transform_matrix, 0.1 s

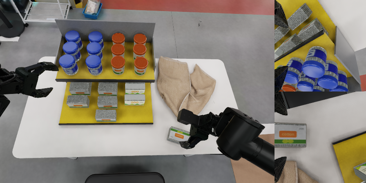R 314 -265 83, 8 25 -96, 94 -33 -1, 89. L 514 293 237, 49 -43 -76, 66 -39 64, 83. Camera 149 -2 866, 44 -6 -89, -2 -100 6
right matrix: 0.321 0.944 0.083 0.314 0.910 -0.331 0.251 -0.265 0.264 -0.005 -0.964 0.083; gripper: 0.089
left matrix: 0.570 0.663 0.486 0.514 0.817 -0.390 -0.426 0.293 -0.093 0.639 -0.763 0.237; gripper: 0.083

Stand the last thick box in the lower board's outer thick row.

right matrix: 0.317 0.945 0.082 0.313 0.910 -0.328 0.256 -0.262 0.268 -0.007 -0.963 0.082; gripper: 0.090
left matrix: 0.570 0.663 0.485 0.514 0.816 -0.389 -0.427 0.293 -0.094 0.639 -0.763 0.238
